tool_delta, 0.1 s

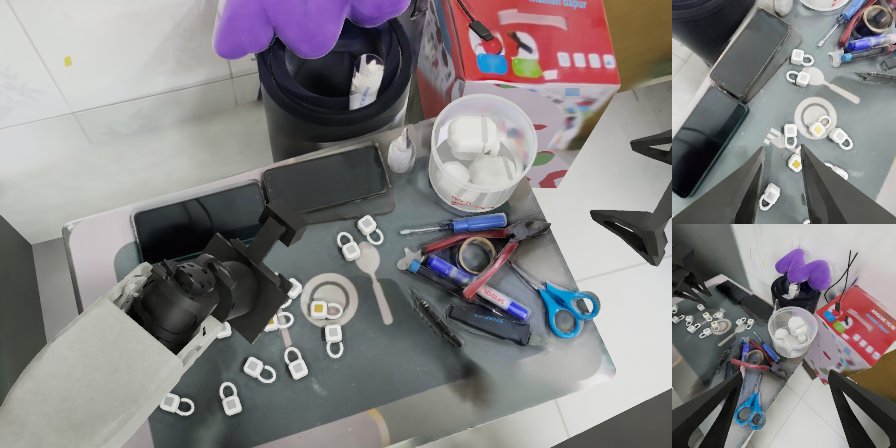R 294 786 345, -70 55 45, 55 0 84, 89. L -76 908 280, 34 86 39, 74 1 -67, 37. Camera 984, 0 93 36, 100 0 0

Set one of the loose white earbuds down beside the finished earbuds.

R500502500499500500499 L497504503499499500501
